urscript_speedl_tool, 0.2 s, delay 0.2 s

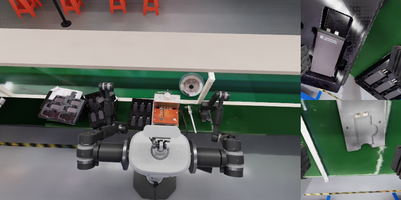R 498 1315 626, 2 100 -3, 100 -2 -7, 80. L -371 1254 666, 0 100 -2, 77 1 64, 80. Camera 1445, -1 87 50, 100 1 0

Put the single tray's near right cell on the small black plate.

speedl(in_tool([-0.015, -0.059, -0.018, 0.00, 0.06, 0.00]), a=5) # right
rq_move(94) # right
speedl(in_tool([0.000, 0.000, 0.000, 0.00, 0.00, 0.00]), a=5) # left
rq_move(0) # left
